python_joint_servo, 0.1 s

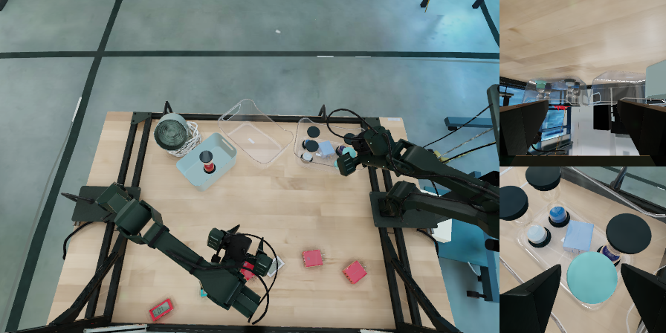R joints -40 42 26 -37 11 14, 169 -320 108, 53 32 -78, 51 -86 -1, 60. L joints -32 137 115 -79 -59 -103, -116 20 122, 77 -40 -50, 45 89 -1, 75. Camera -264 23 935, 41 0 -91, 2 -100 1
right.servo_j([-0.697, 0.736, 0.455, -0.645, 0.187, 0.253])
right.gripper.move(0.060)
left.servo_j([-0.562, 2.390, 2.002, -1.378, -1.038, -1.803])
left.gripper.move(0.075)

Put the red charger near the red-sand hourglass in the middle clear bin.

right.servo_j([-0.697, 0.739, 0.475, -0.665, 0.187, 0.252])
right.gripper.move(0.062)
